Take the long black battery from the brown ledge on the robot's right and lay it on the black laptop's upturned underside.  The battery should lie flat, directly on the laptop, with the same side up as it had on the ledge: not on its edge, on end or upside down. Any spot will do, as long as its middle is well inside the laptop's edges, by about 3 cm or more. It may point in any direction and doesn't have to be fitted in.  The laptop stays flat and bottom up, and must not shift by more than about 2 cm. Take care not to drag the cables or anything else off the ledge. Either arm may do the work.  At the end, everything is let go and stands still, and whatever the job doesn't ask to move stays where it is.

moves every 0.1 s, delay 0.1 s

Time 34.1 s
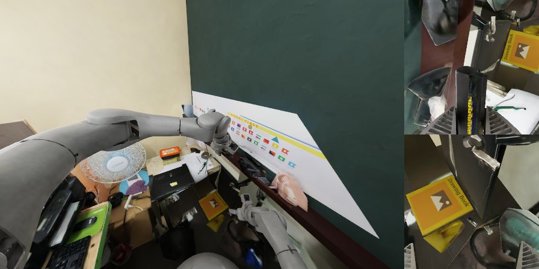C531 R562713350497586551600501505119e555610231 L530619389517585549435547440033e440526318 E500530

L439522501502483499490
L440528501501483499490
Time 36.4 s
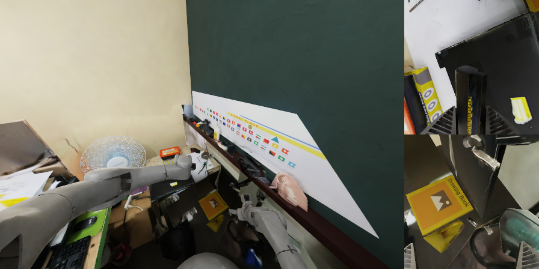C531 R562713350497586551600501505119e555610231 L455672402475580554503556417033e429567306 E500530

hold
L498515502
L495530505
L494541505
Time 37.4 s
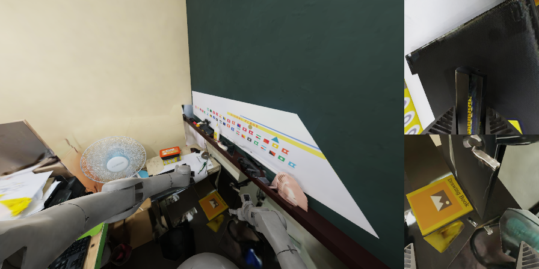C531 R562713350497586551600501505119e555610231 L452694404475580554502556417033e439575304 E500530

L501506501
L501503501
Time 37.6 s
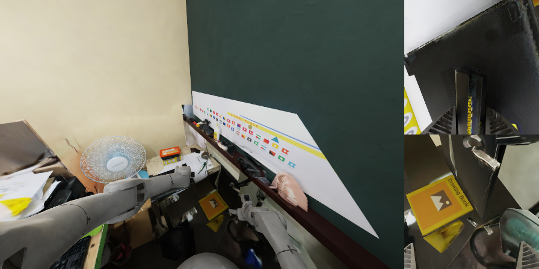C531 R562713350497586551600501505119e555610231 L452695404475580554502556417033e440576304 E500530

hold
hold
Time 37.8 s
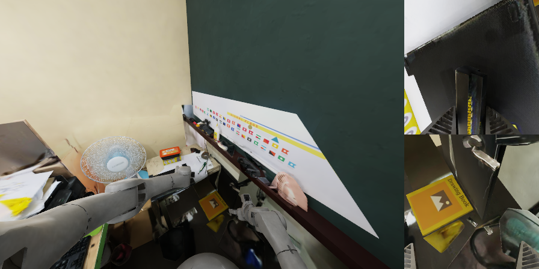C531 R562713350497586551600501505119e555610231 L452695405474580554503556417033e441576304 E500530

L502501500
L502501500
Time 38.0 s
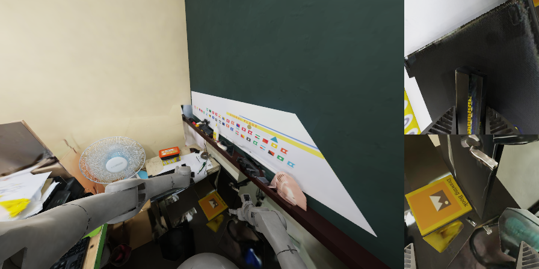C531 R562713350497586551600501505119e555610231 L452695405474580554503556417033e441576304 E500530

L502501500
hold
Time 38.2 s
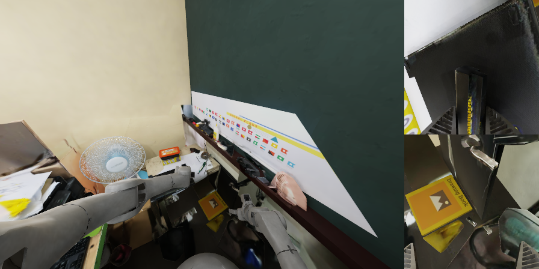C531 R562713350497586551600501505119e555610231 L452695405474580554502556417033e441576304 E500530

hold
hold
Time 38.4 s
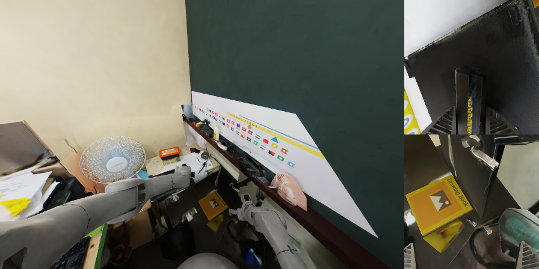C531 R562713350497586551600501505119e555610231 L452695405475580554502556417033e441576304 E500530

L500501500500501500514
hold
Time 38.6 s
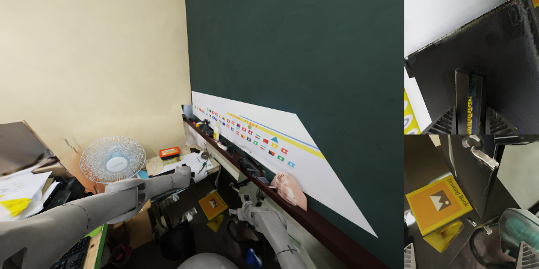C531 R562713350497586551600501505119e555610231 L452695405475580554502556417033e440576304 E500530

L500499500500500500507
L500500497
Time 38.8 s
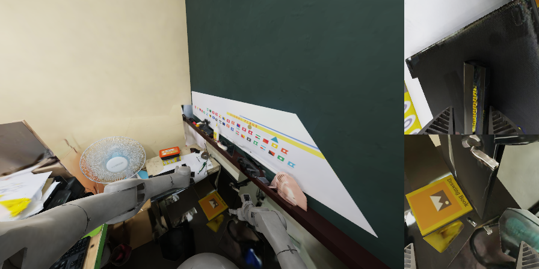C531 R562713350497586551600501505119e555610231 L452694406475580555502557418041e440576304 E500530

L500498497
L499495497500500500504
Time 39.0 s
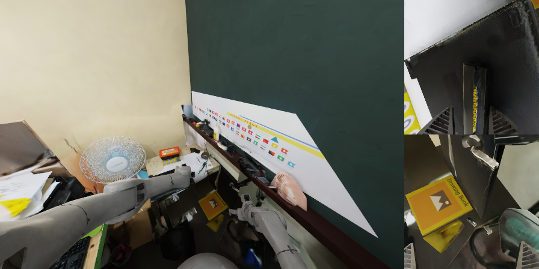C531 R562713350497586551600501505119e555610231 L453694405476580554502557418041e439576304 E500530

L500487494
L501480490
